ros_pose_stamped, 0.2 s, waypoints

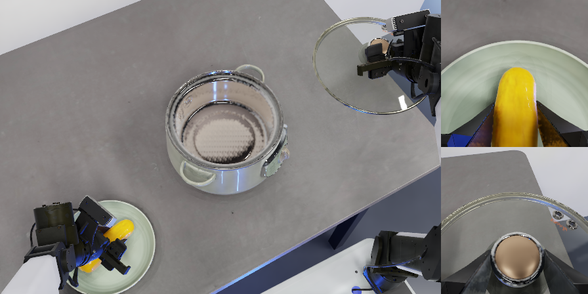R 332 -445 251, 78 -13 -61, -18 -98 -2, 46. L 304 140 26, 27 -50 -82, -91 -41 -5, 37. Camera -77 96 995, 42 -21 -88, -45 -89 0
right_pose: {position: {x: 0.3318, y: -0.4447, z: 0.2514}, orientation: {x: 0.892, y: -0.086, z: 0.442, w: 0.033}}
right_gripper: {position: 0.0455}
left_pose: {position: {x: 0.3043, y: 0.1398, z: 0.0262}, orientation: {x: 0.798, y: -0.523, z: 0.264, w: 0.143}}
left_gripper: {position: 0.0367}

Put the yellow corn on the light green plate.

right_pose: {position: {x: 0.3360, y: -0.4245, z: 0.2504}, orientation: {x: 0.894, y: -0.069, z: 0.442, w: 0.026}}
right_gripper: {position: 0.0000}
left_pose: {position: {x: 0.3044, y: 0.1397, z: 0.0240}, orientation: {x: 0.794, y: -0.526, z: 0.266, w: 0.146}}
left_gripper: {position: 0.0000}
